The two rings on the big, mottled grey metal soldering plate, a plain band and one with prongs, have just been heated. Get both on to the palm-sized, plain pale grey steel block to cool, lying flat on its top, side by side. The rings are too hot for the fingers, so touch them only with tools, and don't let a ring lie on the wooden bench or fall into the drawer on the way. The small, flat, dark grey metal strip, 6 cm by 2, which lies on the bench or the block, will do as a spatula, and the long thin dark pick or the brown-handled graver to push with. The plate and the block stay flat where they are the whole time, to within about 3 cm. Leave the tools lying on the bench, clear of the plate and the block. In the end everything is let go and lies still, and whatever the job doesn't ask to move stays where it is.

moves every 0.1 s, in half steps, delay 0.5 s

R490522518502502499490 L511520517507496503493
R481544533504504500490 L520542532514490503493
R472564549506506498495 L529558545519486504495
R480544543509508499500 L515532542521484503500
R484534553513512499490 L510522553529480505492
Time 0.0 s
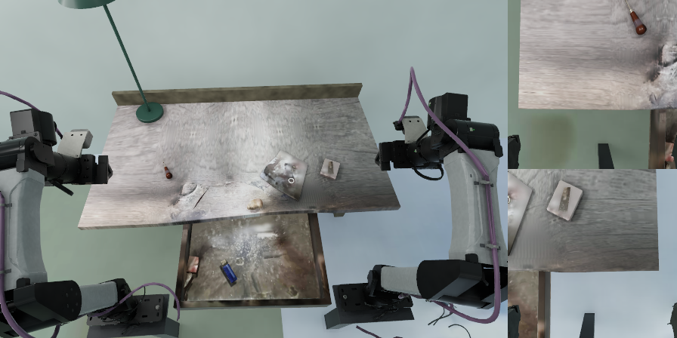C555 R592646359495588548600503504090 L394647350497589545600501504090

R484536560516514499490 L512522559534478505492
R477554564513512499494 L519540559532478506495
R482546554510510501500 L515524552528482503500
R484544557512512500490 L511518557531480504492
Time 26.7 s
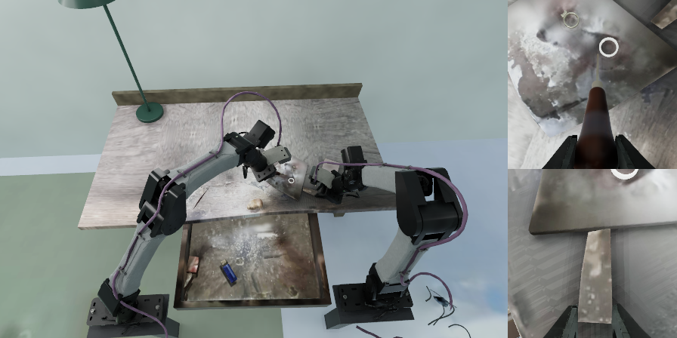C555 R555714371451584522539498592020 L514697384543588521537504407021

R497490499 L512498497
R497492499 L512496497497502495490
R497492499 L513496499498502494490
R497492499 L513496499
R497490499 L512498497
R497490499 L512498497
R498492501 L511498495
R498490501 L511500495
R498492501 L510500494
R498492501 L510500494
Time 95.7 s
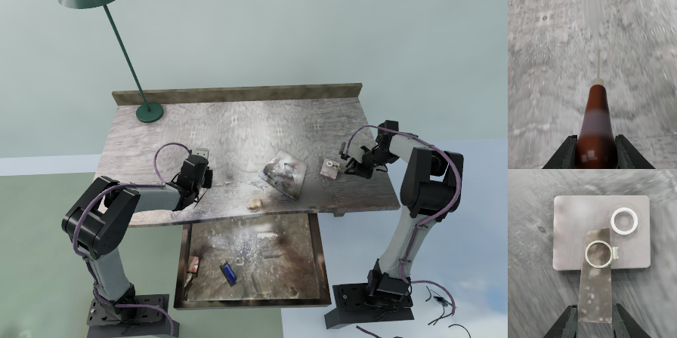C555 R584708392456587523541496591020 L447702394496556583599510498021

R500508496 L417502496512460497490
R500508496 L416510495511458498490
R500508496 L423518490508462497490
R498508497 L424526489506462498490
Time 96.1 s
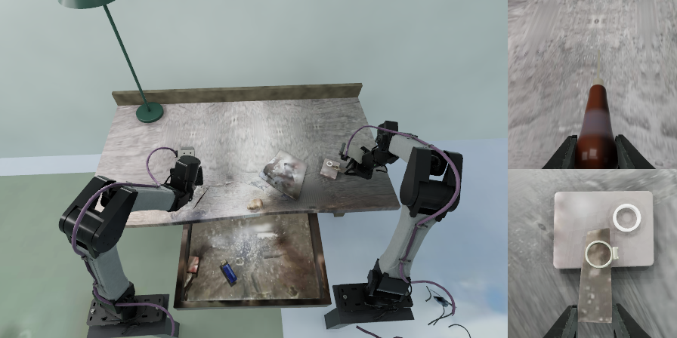C555 R584709392456587523541496591020 L438701395485552584599507514021

R498506497 L433528488504468500490
R498506497 L449534487503476501490
R501506497 L464538485501482502490
R501504497 L471540485501486502490
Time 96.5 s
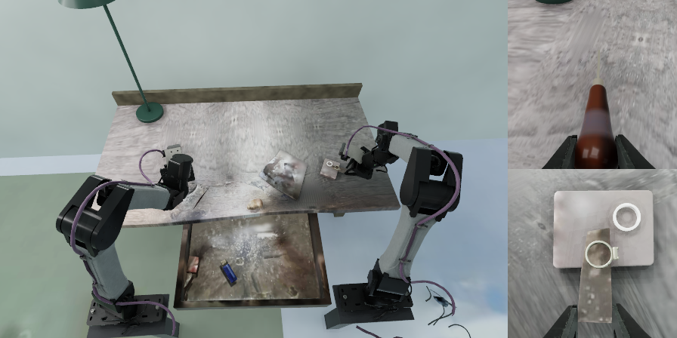C555 R584709392457587523541496591020 L428700396472547584595502531021

R501504497 L473540484500488504490
R499504498 L473536484500488504490
R499504498 L473532484500488504490
R499504498 L476530485499488503490
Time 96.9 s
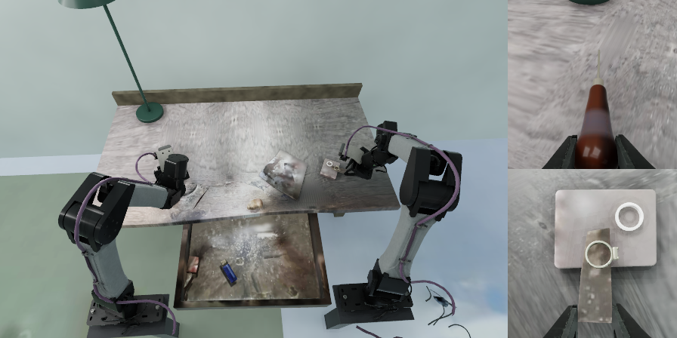C555 R584709392457587523540496591020 L421702397464546581591499541021

R499504498 L476530485499488503490
R499504498 L476528485498490504490
R499504498 L478522483499490506490
L478518483499492506490
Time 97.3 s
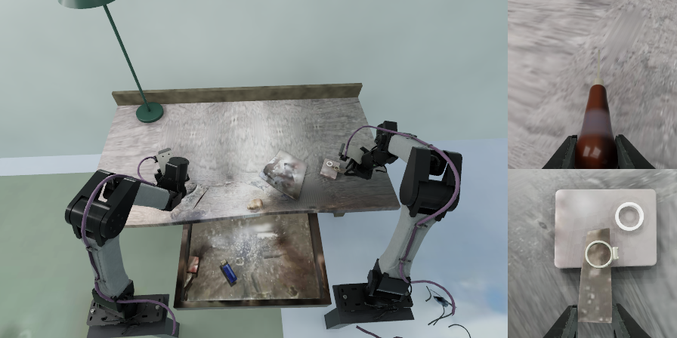C555 R584709392457587522540496591020 L420706397463545581590499543021

L479516482499492506490
L479518482496492505490
L478520481496492505490
L478520481496492505490
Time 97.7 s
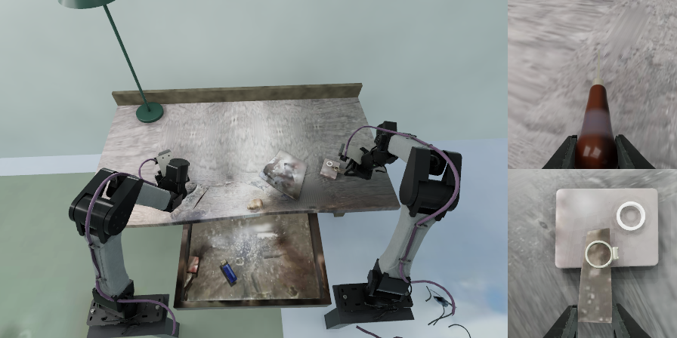C555 R584710392457588522540497592020 L420708397462545581590498544021

L481520481496492505490
L481520481496492505490
L481520481496492505490
L481520481494492506490
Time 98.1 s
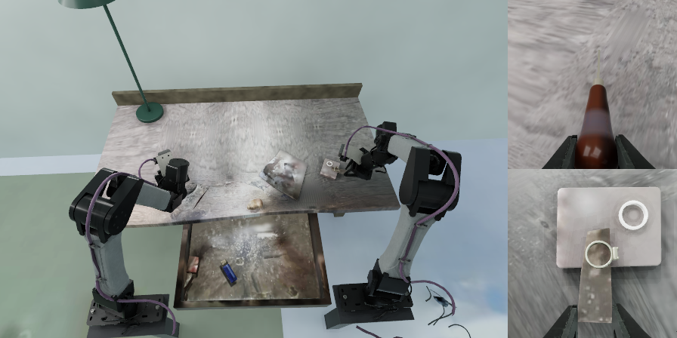C555 R584710392457588522540497592020 L420708397462545581590497544021

L481520481496492505490
L482518483496494505490
L485516484496494505490
L484514486496494505490
L485514488498494504490
L487514487498496504490
L487514487498496504490
L487514487498496504490
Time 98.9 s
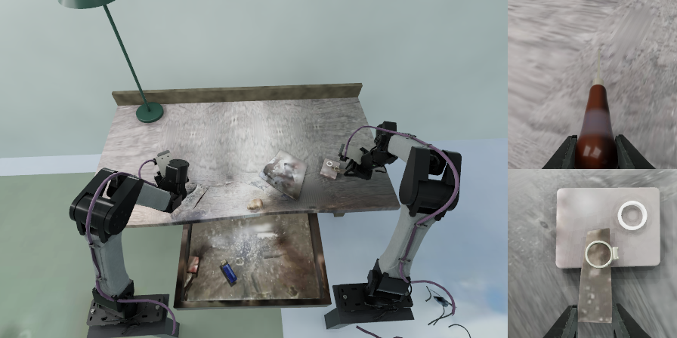C555 R584710392457588522540497592020 L419708396461545580589498545021

L488512489498496504490
L488512489496496505490
L488514489495496503490
L488514489495496503490
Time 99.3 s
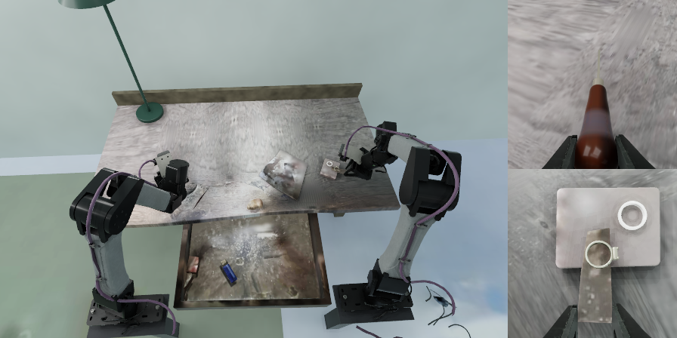C555 R584710392457588522540497592020 L419708396460545580589498545021

L488514489496496505490
L488514489496496505490
R501504497498500501490 L488514489496496505490
R500508496 L488514489495496503490
R498512494497500502490 L488512489496496505490
R497514495496500500490 L488512489495496503490
R497516492494500502490 L488512489497496502490
R497516492 L489512490497496502490
R498514494 L489512490497496502490
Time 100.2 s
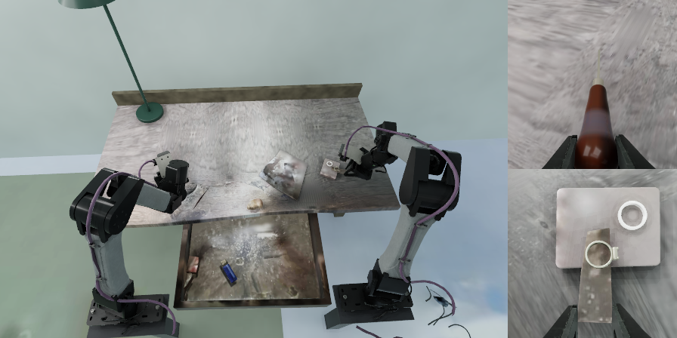C555 R584710392457588521540498591020 L419708396460544580589498545021

R498514494497500502490 L491512489497496502490
R498514494 L491512489
R497518492494500502490 L491512489
R500500500500500500490 L491512489
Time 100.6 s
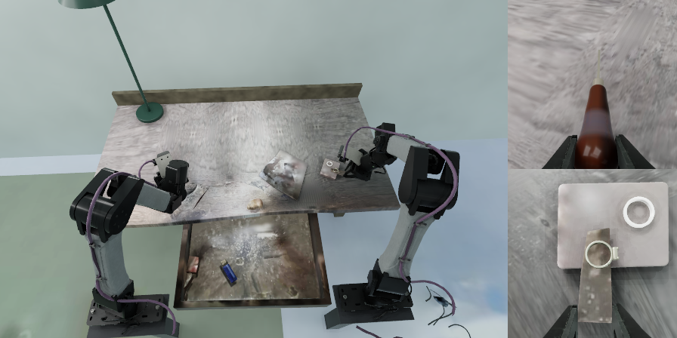C555 R583712391457588519540500592020 L418709396460544580589498546021

L491512489
L491512489
L492510491
L495504496
hold
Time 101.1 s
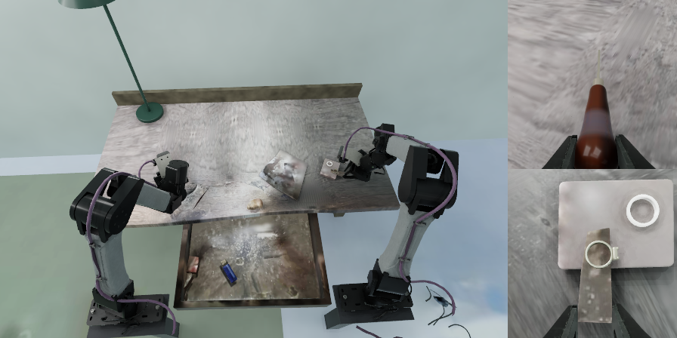C555 R583712391456588519540500592020 L418709396460544580589498546021

hold
R498496497493500485490
R497492495486500474490
R497490495485500469490
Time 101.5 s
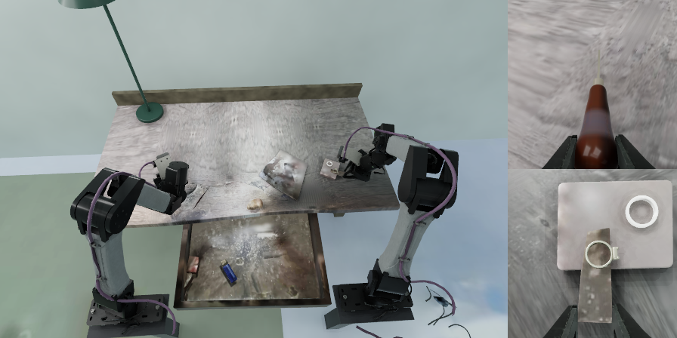C555 R583712391456588519540500592020 L417710395458545579588500547021

R500492493484502472490
R510496489486504478490
R513496491487506480490
R510496494488504481490
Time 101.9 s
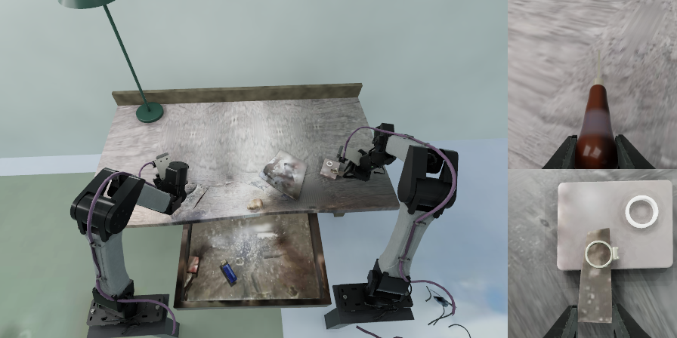C555 R583712392460590518540500592020 L417710395458545579588500547021

R504498495488502481490
R503498493488502481490
R506498491488502484490
R514498489490502488490
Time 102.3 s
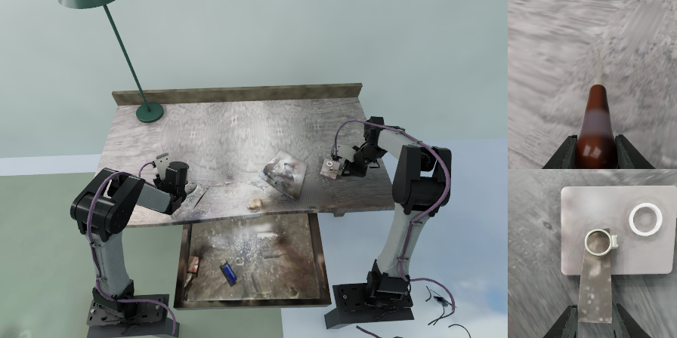C555 R582710392473595512540500592020 L417710395458545579588500547021

R519500488491502489490
R520500487493502493490
R523498488494502494490
R526498488
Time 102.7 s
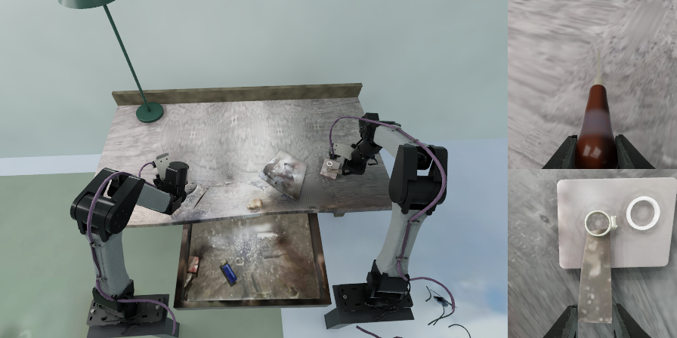C555 R582709392480598509540500592020 L417710395458545579588500547021

R527496487
R530478488502500496490
R530460491510500496490
R529438493518498498490
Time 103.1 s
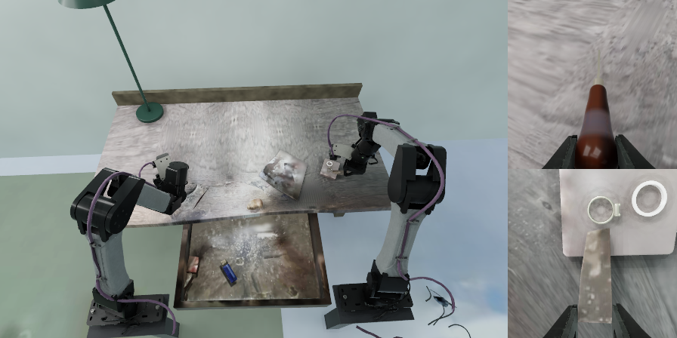C555 R583708390484599506540501591020 L417710395458545579588500547021

R527420494524498501490
R532436491526502514490
R536466486524504530490
R536498479520506542490
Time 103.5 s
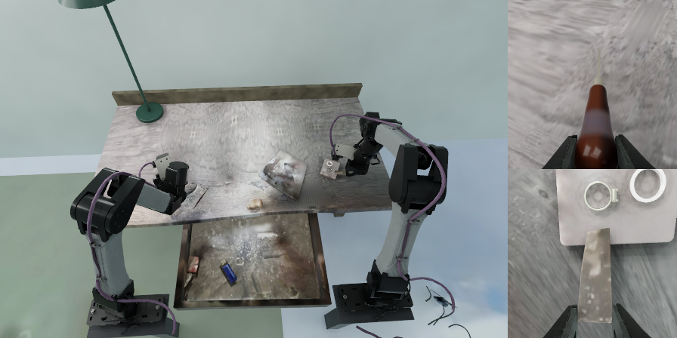C555 R586708390485599506542501591020 L417710395458545579588500547021

R531514482520504549490
R521514489522502550490
R514510496526500548490
R504508500525498539490
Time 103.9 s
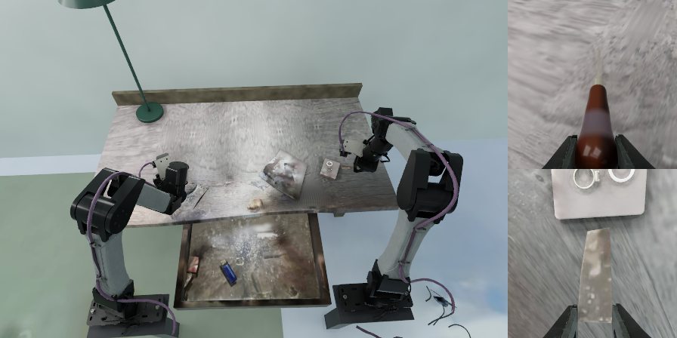C555 R593700387480597516546495588020 L417710395458545579588500547021

R495516503518496529490
R490522506515494519490
R490524506511494514490
R492524503510494512490
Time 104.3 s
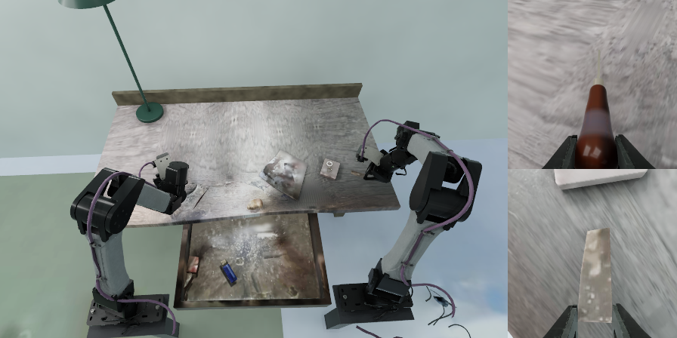C555 R600704383461589523553501585020 L417710395458545579588500547021

R494522502508496512490
R497520499506496510490
R499522498505498508490
R496520498505498508490
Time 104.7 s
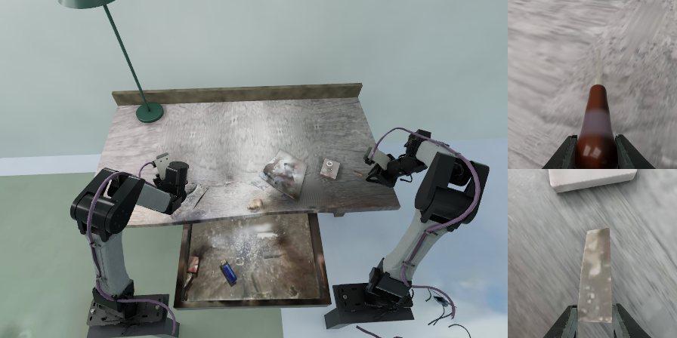C555 R600707383455585527553501585020 L417710395458545579588500547021

R496514498505498508490
R497510499504498507490
R497506499504498507490
R496504498504498507490
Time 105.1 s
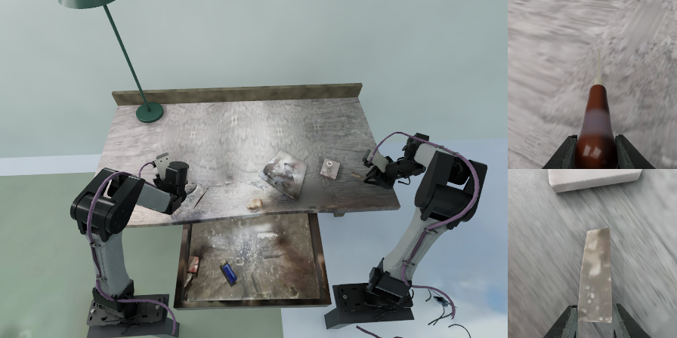C555 R600709384453584527552501585020 L417710395458545579588500547021

R496504498504498507490
R496504498504498507490
R496504498504498507490
R495504496504498507490
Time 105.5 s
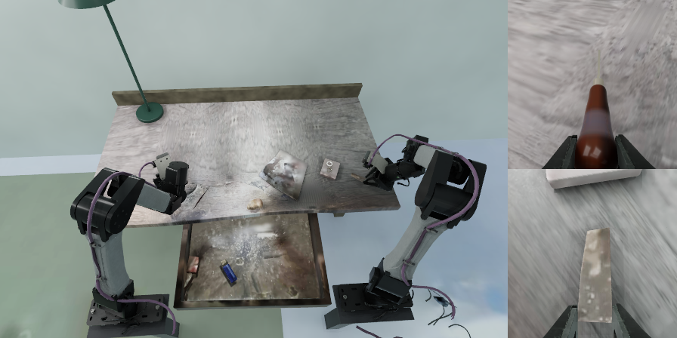C555 R600711384452583528552501585020 L417710395458545579588500547021

R497506495503498505490
R498504497
hold
hold
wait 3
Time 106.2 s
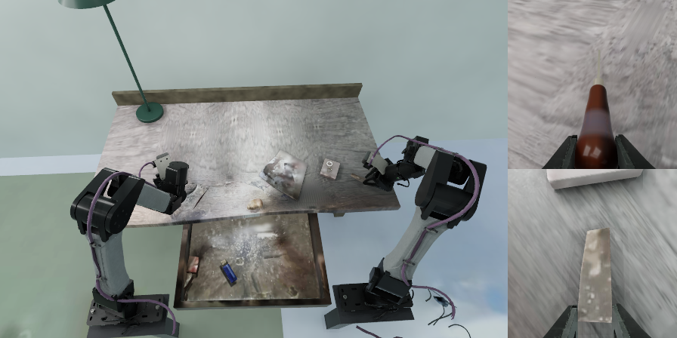C555 R600711383452583528552501585020 L417710395458545579588500547021

R498504497
R498504497
hold
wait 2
R500510500 L500512500
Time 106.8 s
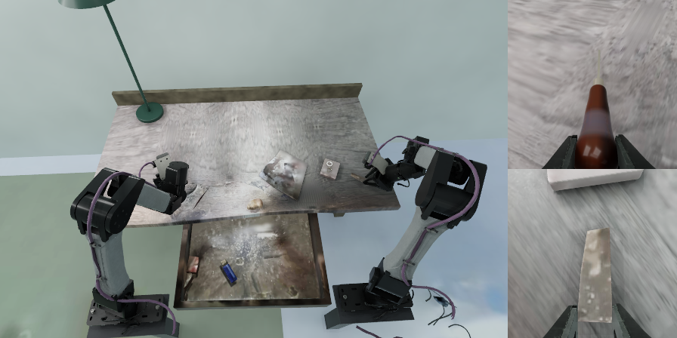C555 R600711383451582529551501586020 L417710395458545579588500547021

R500522500 L500524500
R500530500 L500534500
R500532500 L499546498
R501524502 L498548497
R502518503500500500490 L498540497497500502490
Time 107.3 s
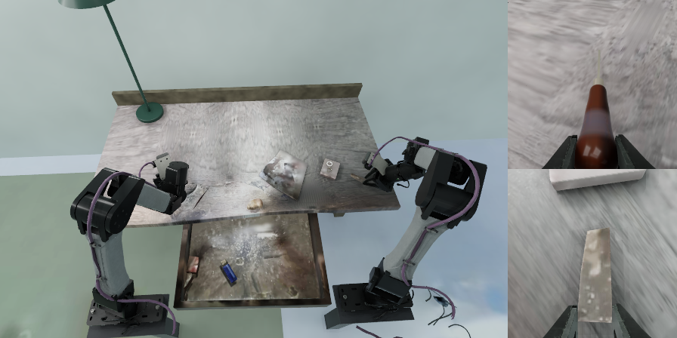C555 R600711383450582529551501586020 L417710395458545579588500547021

R502516503 L498534494
R501514502 L498532494
R503512501 L498526494
R503512498 L498522494
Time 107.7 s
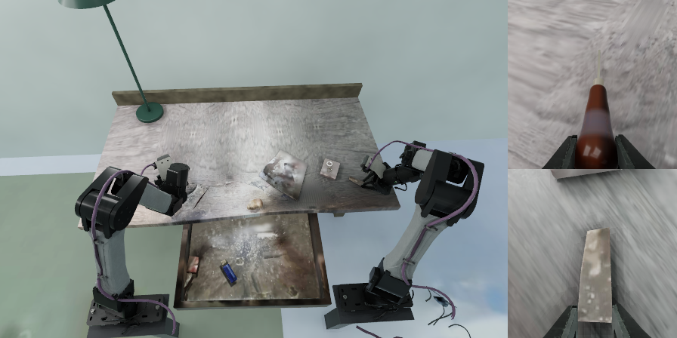C555 R599716382450582528551502586020 L417714395458545579588500547021

R503510498496500498519 L498518494497500502529
R502510496496500498519 L497518492497500502529
R504510495496500498516 L497518492497500502525
R504510495 L497518492
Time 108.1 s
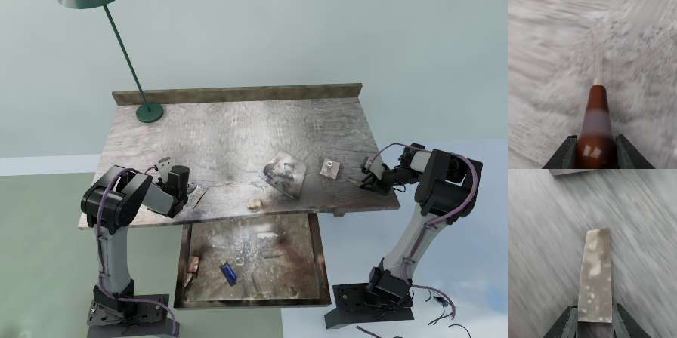C555 R599717383448581529551502586020 L417717395458545579588500547021

R504510495495500496500 L497520492
R504512495495500496500 L497520492495500503500
R504486491 L497494488
R501460487 L498470485
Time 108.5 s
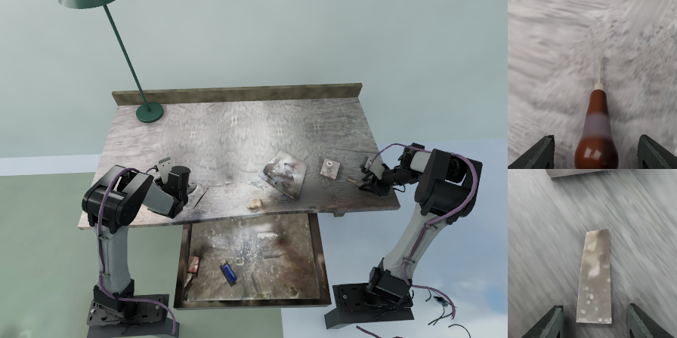C555 R599717383448580529551502586037 L417717395458545579588499547049

R502434485 L497444481497500502500
R504408483498500494500 L498422478
R506382484505500492500 L496418467
R506372480506500491500 L495428456490500504500
R502370466503500493500 L493432441487500506500
R496372453 L493432433486500504500
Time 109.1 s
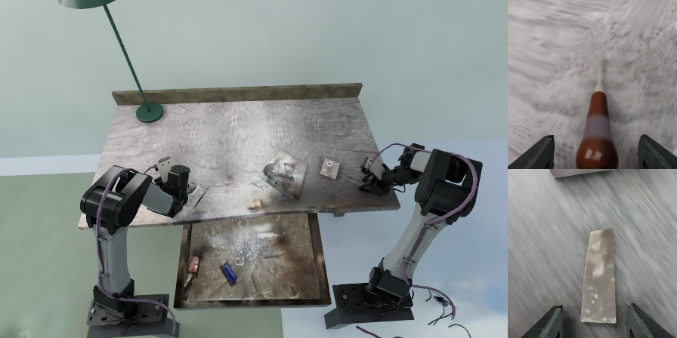C555 R598715381447580527551505586037 L417710395458544580588498547049

R493372445 L494430428484500505500
R492370439 L494430428484500505500
R494404454 L495468444483500506500
R494440468 L496500464483500506500
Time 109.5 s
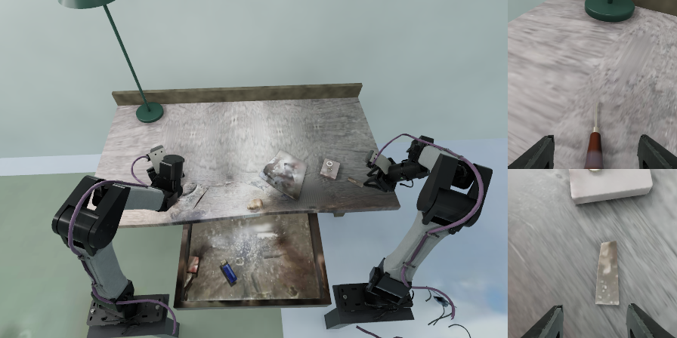C555 R598701380448580530551501586037 L416693393458541581588495548049

R496472479495500496500 L500524481484500505500
R498482485 L503526486486502504500
R499482491 L505520492492502503500
R500482493 L506516494494502502500
